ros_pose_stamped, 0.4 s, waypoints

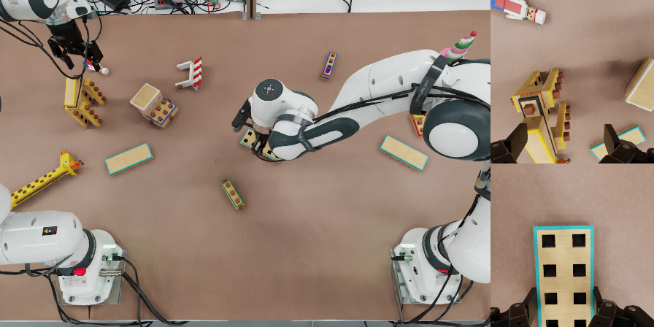R 366 -31 14, 0 -1 -100, 88 -48 0, 64. L 560 558 199, -24 2 -97, -16 -99 2, 88. Camera -89 23 1038, 35 1 -94, 0 -100 -1
right_pose: {position: {x: 0.3659, y: -0.0315, z: 0.0139}, orientation: {x: 0.861, y: 0.509, z: -0.002, w: 0.003}}
right_gripper: {position: 0.0637}
left_pose: {position: {x: 0.5602, y: 0.5585, z: 0.1988}, orientation: {x: 0.989, y: -0.081, z: -0.123, w: 0.002}}
left_gripper: {position: 0.0878}

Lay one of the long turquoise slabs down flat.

right_pose: {position: {x: 0.3671, y: -0.0284, z: 0.0106}, orientation: {x: 0.861, y: 0.508, z: 0.003, w: -0.002}}
right_gripper: {position: 0.0228}
left_pose: {position: {x: 0.5565, y: 0.4857, z: 0.1759}, orientation: {x: 0.983, y: -0.184, z: 0.005, w: 0.018}}
left_gripper: {position: 0.0871}
